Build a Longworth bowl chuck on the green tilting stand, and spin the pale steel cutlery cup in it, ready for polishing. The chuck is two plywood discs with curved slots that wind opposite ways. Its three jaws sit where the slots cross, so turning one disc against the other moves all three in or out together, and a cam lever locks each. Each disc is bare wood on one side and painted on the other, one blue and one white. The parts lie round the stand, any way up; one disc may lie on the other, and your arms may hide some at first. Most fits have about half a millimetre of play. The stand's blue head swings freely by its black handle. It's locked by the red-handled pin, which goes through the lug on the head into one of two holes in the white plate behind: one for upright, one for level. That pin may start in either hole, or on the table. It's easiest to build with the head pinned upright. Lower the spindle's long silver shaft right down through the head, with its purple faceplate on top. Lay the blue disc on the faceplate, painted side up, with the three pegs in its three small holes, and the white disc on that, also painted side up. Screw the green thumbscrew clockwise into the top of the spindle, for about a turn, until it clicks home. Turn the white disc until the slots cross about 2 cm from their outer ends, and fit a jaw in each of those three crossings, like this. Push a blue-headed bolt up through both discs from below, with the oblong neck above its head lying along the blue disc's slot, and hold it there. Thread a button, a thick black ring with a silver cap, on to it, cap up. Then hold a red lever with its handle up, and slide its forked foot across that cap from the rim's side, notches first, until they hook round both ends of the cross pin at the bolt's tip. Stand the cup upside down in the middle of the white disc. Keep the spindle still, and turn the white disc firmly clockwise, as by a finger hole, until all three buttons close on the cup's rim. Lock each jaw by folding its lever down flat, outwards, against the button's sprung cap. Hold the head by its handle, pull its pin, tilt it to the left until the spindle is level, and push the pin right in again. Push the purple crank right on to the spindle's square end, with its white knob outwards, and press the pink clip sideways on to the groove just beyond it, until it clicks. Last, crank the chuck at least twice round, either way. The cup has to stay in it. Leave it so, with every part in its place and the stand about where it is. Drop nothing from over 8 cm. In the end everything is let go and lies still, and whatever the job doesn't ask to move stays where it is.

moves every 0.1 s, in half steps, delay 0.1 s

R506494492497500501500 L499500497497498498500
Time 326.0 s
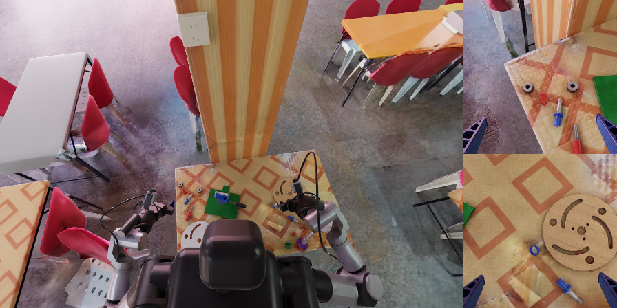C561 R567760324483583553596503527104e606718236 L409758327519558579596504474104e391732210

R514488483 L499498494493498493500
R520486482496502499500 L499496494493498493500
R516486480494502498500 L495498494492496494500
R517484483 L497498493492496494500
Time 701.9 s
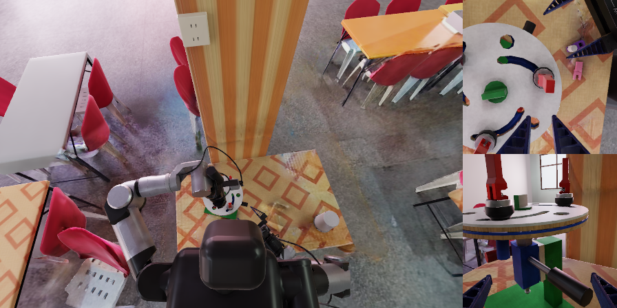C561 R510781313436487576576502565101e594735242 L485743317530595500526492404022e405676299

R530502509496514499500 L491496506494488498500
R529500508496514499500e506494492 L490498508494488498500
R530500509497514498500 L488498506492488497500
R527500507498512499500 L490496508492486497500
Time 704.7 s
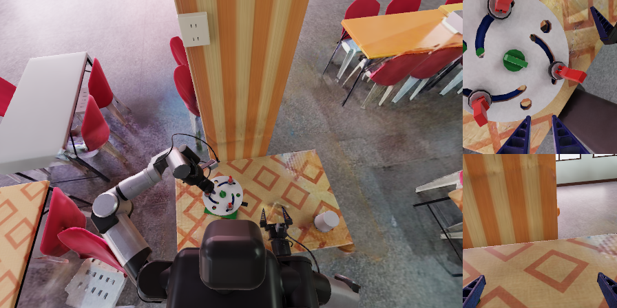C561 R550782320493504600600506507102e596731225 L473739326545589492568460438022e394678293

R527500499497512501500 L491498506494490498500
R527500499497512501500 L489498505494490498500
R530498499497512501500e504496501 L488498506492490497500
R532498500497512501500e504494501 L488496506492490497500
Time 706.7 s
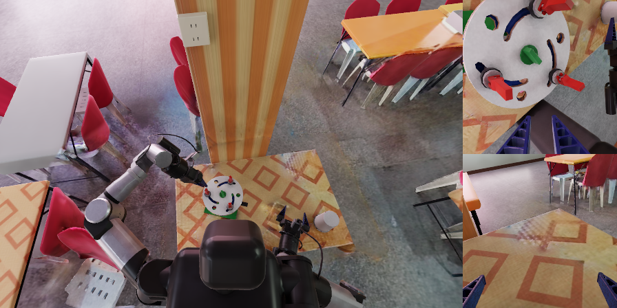C561 R580783317536517592593507463102e596728220 L463736332556582491579443478022e388680288

R527500492496512502500 L488496506492490497500
R529500493496512502500 L487496508492488497500
R531500494496514502500 L487496505493488495500
R531498494496514502500 L485496507493488495500
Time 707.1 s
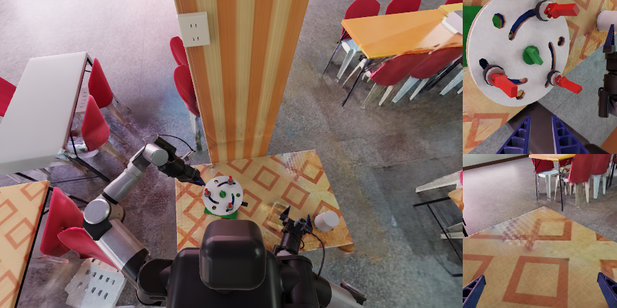C561 R587783316545521587588507453102e596728219 L460735334560580491579440488022e387680287

R522498496497510501500 L489498505494490498500
R522498493496510502500 L489498505494490498500
R527500492495512504500 L487496505493490495500
R529498493496512502500 L483496507493488495500
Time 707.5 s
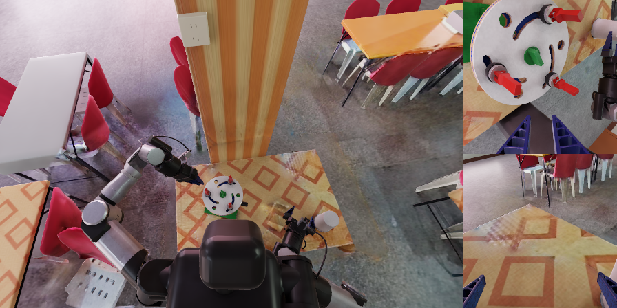C561 R591783314550525583584507447102e596728219 L458734335562578492578438496022e386680286

R530498492496514502500 L485496507492488497500
R530498492495514504500 L485496507492488497500
R518498495496508502500 L489498505495492497500
R518496495497508501500 L488498504495492497500
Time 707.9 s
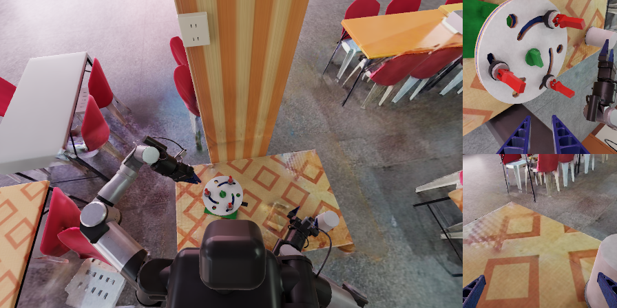C561 R596783313557528578579507440102e597728219 L455734336564576493577436505022e385680285

R526500491495512504500 L487496505492490497500
R530498492495514504500 L483496507491486496500
R530498492495514504500 L483496507491486496500
R527498492497514505500 L483496507492488497500
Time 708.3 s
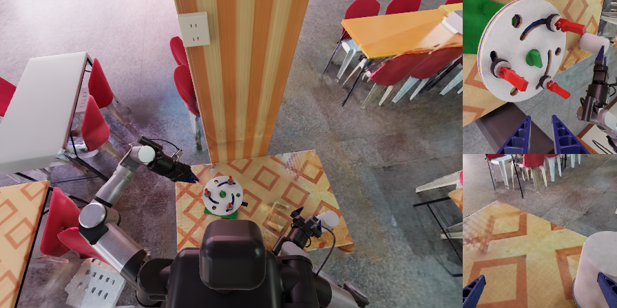C561 R601784311563533571573507432102e597727219 L453733337567574494574435515022e384681284

R527496492497514505500 L492496504497494498500
R527498492495514504500 L497500501
R527496492494514505500
R527496492495514507500
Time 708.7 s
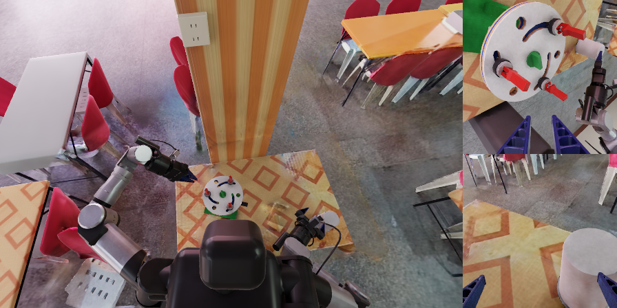C561 R607784309568539562565507424102e598727220 L451733338567574495573434518022e383681283

R521494495498510503500
R521498495495510504500
R526498491494514508500
R527494492494516508500
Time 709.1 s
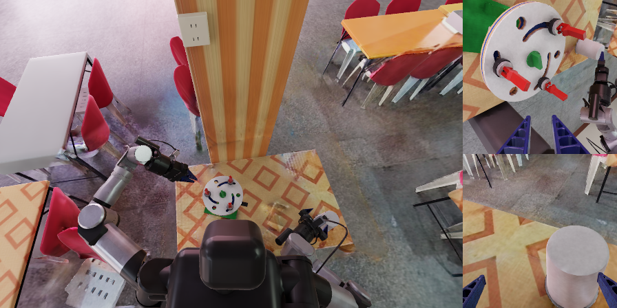C561 R612784306572545552556507417102e599726221 L451733338568574495573434518022e383681283

R525496493495514507500
R525496493494516508500
R528498491492518512500e498504503
R529494493495518511500e496506502
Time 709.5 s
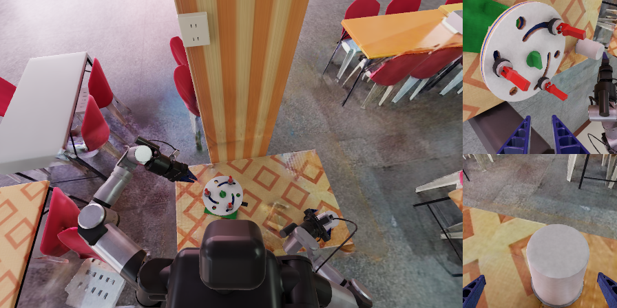C561 R618784304574553541545506411102e599726223 L451733338568574495573434518022e383681283

R519496494497512508500
R519496494495512511500
R522498489491518516500
R524492497495516511500
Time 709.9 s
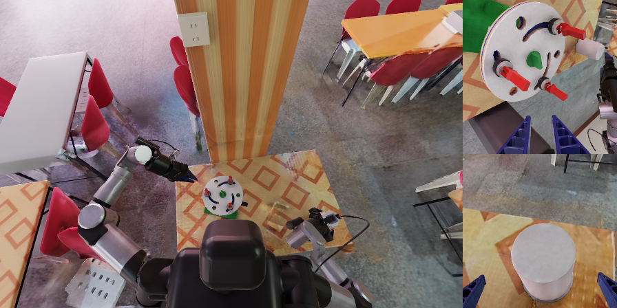C561 R621784302572562531535505407102e600726224 L451733338568574495573434518022e383681283

R521494498494518515500
R522496493491522523500
R519492501495514514500
R513492502497512515500
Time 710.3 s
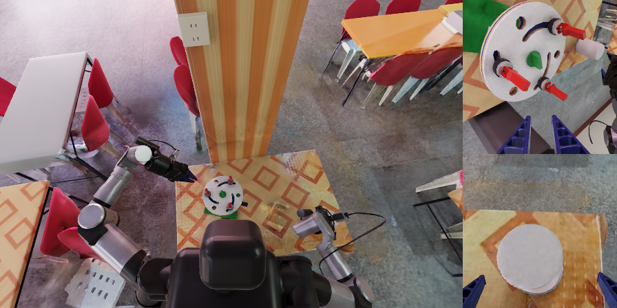C561 R625784301568571520523505403102e601726229 L451733338568574495573434518022e383681283

R508498498492518526500
R514488507492520529500
R511486512494518530500
R506488512496514524500e523468530
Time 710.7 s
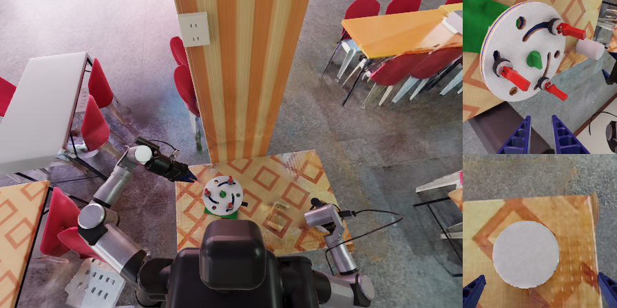C561 R625783301552585507510502401102e603724234 L451733338568574495573434518022e383681283

R504490512497510518500e527460524
R503492509497506515500
R499494509500506514500
R502494508500504507500e518468510
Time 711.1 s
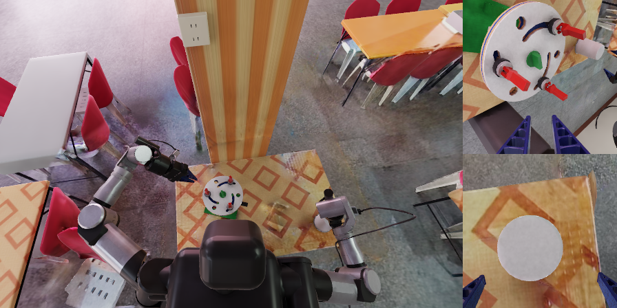C561 R625782304540591503504501400102e606718239 L451733338568574495573434518022e383681283

R501494506498502506500e520460509
R501496503498502506500
R498498506498502506500
R500496507499502504500e513470509
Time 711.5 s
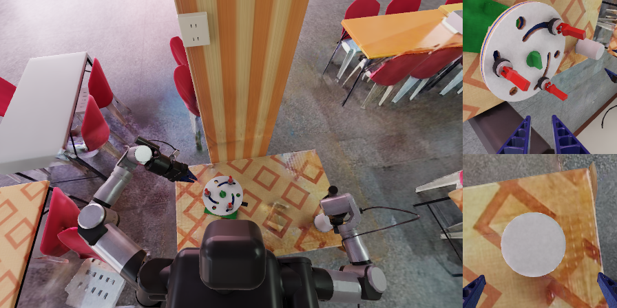C561 R625781305537593501502500400102e609714240 L451733338568574495573434518022e383681283

R500496507501502506500e517462507
R501498503498500506500
R499500502498502506500
R500496507499502504500
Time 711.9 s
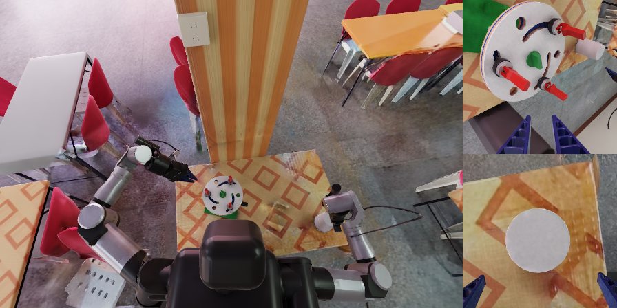C561 R624781306532595501501500400102e610709242 L451733338568574495573434518022e383681283

R498496506498502506500e509472511
R498496506498502506500e510466510
R504496505499502504500
R498498506
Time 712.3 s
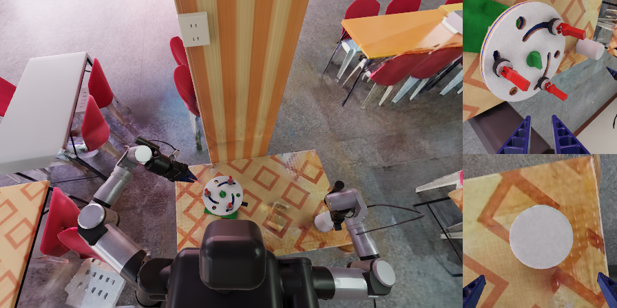C561 R624780307528596499500500400102e611706244 L451733338568574495573434518022e383681283

R499498504
Re503490502
Re503490502
hold
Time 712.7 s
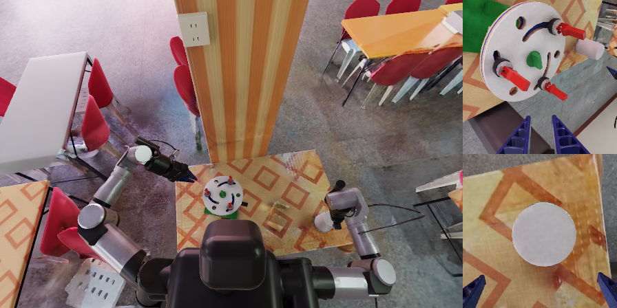C561 R624780308528596500500500400102e612705244 L451733338568574495573434518022e383681283

hold
hold
R505512496499500502500
R508522496499500504500
R507528493
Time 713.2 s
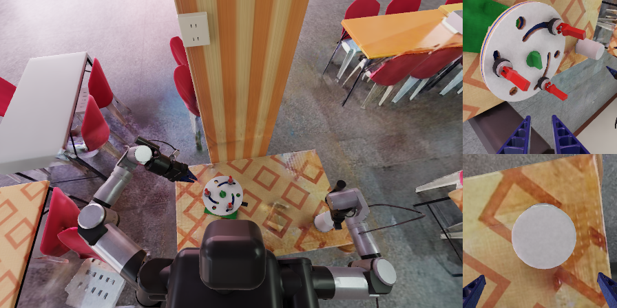C561 R625782308527596500500500400102e612705244 L451733338568574495573434518022e383681283

R503520495
R505522496
R508526498500498500500
R507528497
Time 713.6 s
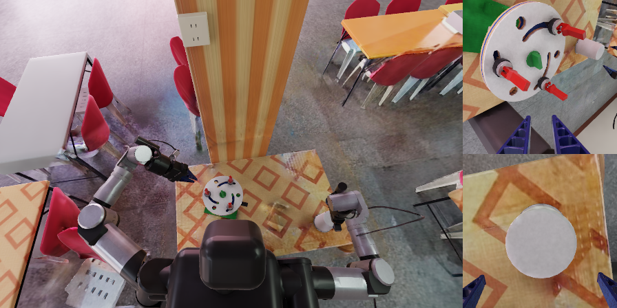C561 R626787307526597500500500400102e611707244 L451733338568574495573434518022e383681283

R506520499
R504520501
R506524502
R506528502
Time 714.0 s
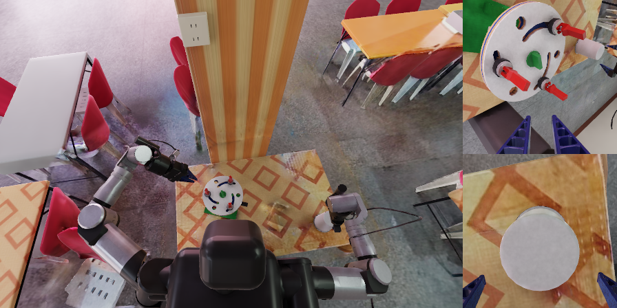C561 R627792306526597500500500400102e610710244 L451733338568574495573434518022e383681283

R504520501
R504520501
R506524502
R507528500
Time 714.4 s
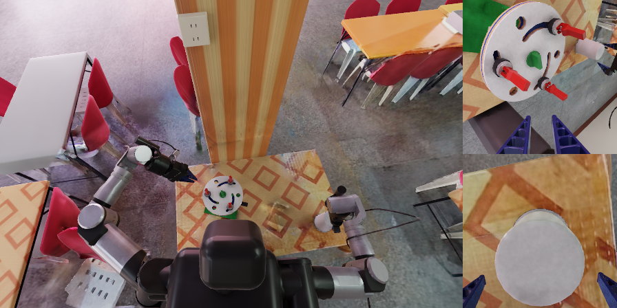C561 R628797306526597500500500400102e609712244 L451733338568574495573434518022e383681283

R506520502
R504520501
R506524502
R506526502
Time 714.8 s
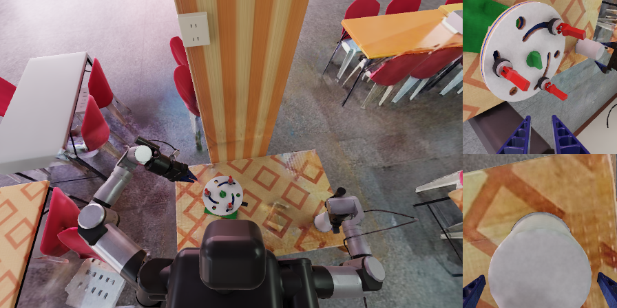C561 R630802306526597500500500400102e608714245 L451733338568574495573434518022e383681283

R506520502
R503512502
R502508501
hold
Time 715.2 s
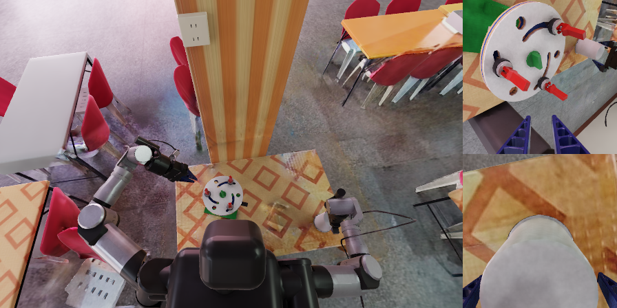C561 R631804306526597500500500400102e607716246 L451733338568574495573434518022e383681283

hold
R499500502500498500460
R499500502500498500460
R499500502500500500460
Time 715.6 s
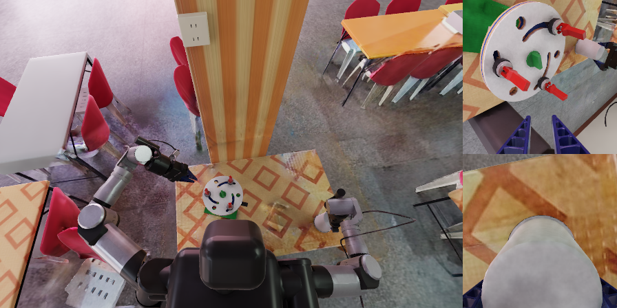C561 R631805306526597500500500400088e607716246 L451733338568574495573434518022e383681283

R499500502500500500460
R500500500500500500460
hold
R500460500
R500420500
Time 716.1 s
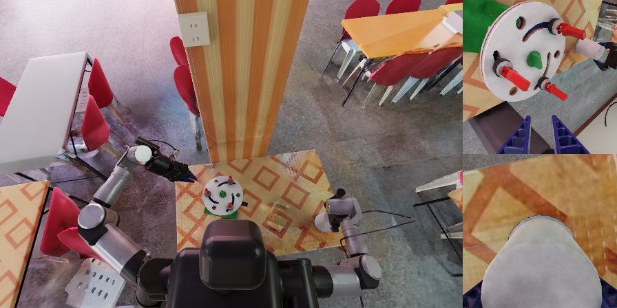C561 R630803305525597499500498400088e608715246 L451733338568574495573434518022e383681283

R504438508
R499482504
hold
hold
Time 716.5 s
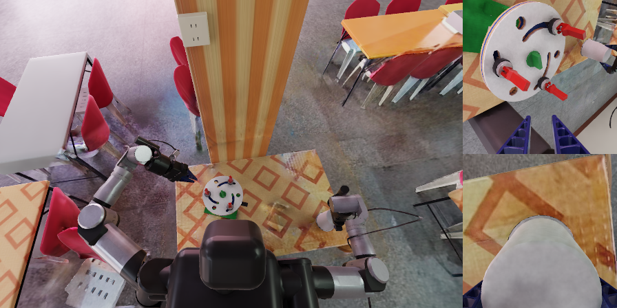C561 R631795307526597500500500400088e610710245 L451733338568574495573434518022e383681283

hold
R467474506499486502490
R433448512501472503490
R420436520503466499490
R420440517501466498490
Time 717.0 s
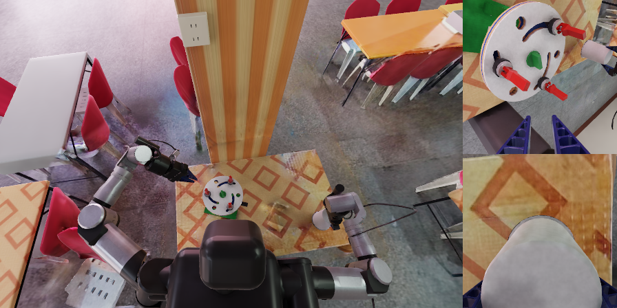C561 R620787308525597503516499401088e611707244 L451733338568574495573434518022e383681283

R417442518502466501490
R418440521503466499490
R415442521503466499490
R413444520503464499490
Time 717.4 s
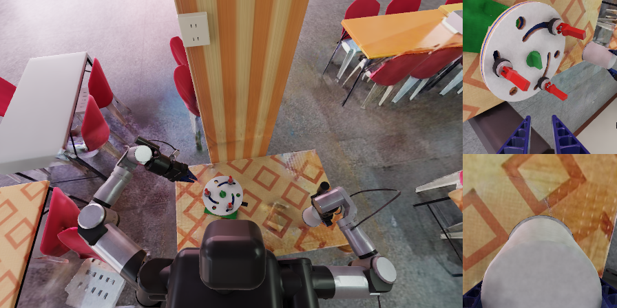C561 R602775311523597510540500408088e612703247 L451733338568574495573434518022e383681283

R414446518501464498490e503458541
R414446518500464500490e501452547
R444462515501474498490
R467478509503486499490
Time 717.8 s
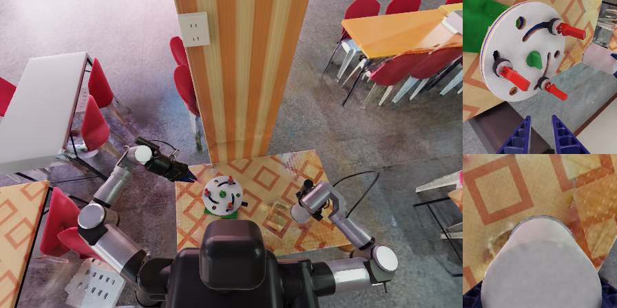C561 R586765315520597515560500420088e612697255 L451733338568574495573434518022e383681283

R477484506500490500490e500472514
R474484506500490500490e500466517
R478484507501490498490
R474486506500490500490
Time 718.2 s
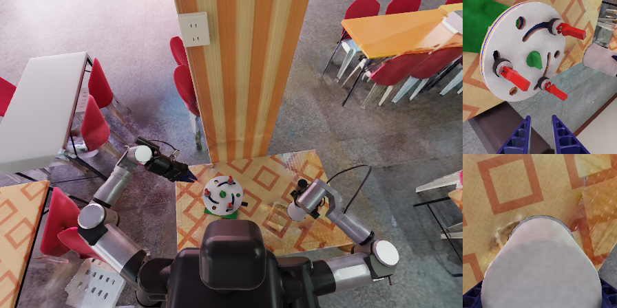C561 R581762315519597516565500424088e611693258 L451733338568574495573434518022e383681283

R474484506500490500490
R482488505502492501490e500472510
R485490504502492501490e502466508
R484486506501492498490
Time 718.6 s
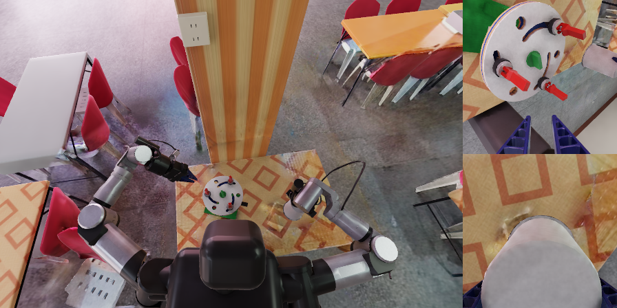C561 R576759316518597518570500428088e610691262 L451733338568574495573434518022e383681283

R474484506500490500490
R474484506500490500490
R474486506501488498490e495480518
R474486506500488500490e495474518
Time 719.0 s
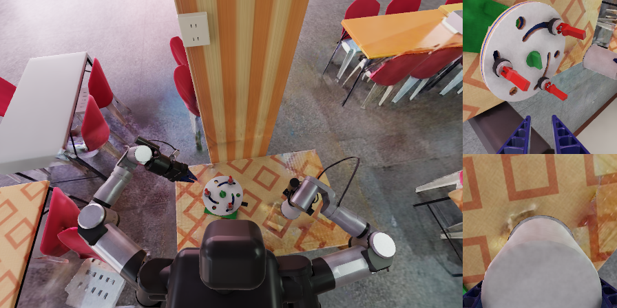C561 R571757317517597519574500433088e609690265 L451733338568574495573434518022e383681283

R478484507500490500490
R485488504503494499490
R483490503502494501490
R479486505500490500490
